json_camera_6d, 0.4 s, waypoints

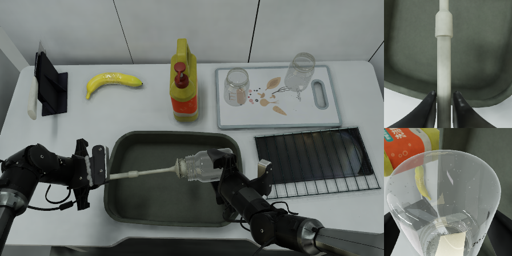R 53 96 771, -44 -40 81, 10 87 48, 77. L -212 120 771, 37 25 90, 13 94 -31, 15. Camera 869, -5 -46 -89
{"right": {"position": [0.053, 0.096, 0.771], "rotation": [0.894, -0.291, 0.342, 0.099, 0.870, 0.483], "gripper": 0.077}, "left": {"position": [-0.212, 0.120, 0.771], "rotation": [0.921, -0.228, -0.317, 0.126, 0.942, -0.312], "gripper": 0.015}}

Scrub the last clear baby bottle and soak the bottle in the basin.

{"right": {"position": [0.053, 0.096, 0.771], "rotation": [0.895, -0.291, 0.338, 0.099, 0.869, 0.485], "gripper": 0.055}, "left": {"position": [-0.199, 0.117, 0.772], "rotation": [0.920, -0.230, -0.317, 0.126, 0.940, -0.317], "gripper": 0.000}}
